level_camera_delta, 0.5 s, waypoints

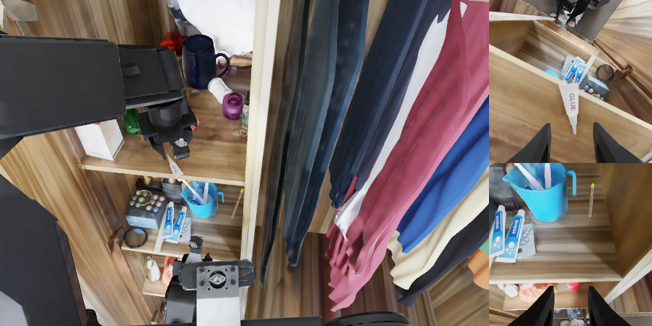R -81 830 411, 13 54 83, 99 0 -15, 25. L -130 515 484, 1 100 -2, -91 0 -41, 33. Camera 977, 3 75 66, 100 -3 0

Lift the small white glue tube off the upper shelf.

R500500500500500500501 L500559505500495500502
